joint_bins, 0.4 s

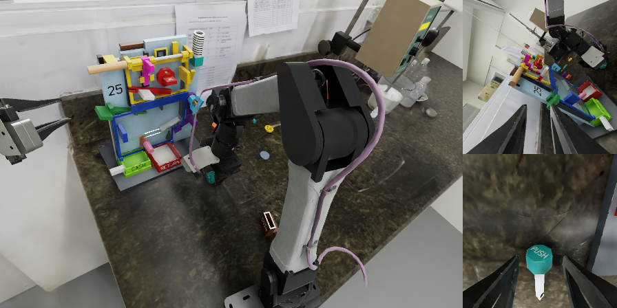R joints -3 110 66 -47 -6 -104, 326 -230 30, 0 11 -99, 98 19 2, 52. L joints 0 91 45 43 71 60, 367 71 267, 32 -95 -2, -53 -16 -83, 28. Camera -34 6 597, 54 -41 -74, -41 -89 20

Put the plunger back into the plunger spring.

128 130 125 130 128 129 151 128 128 128 128 128 128 79
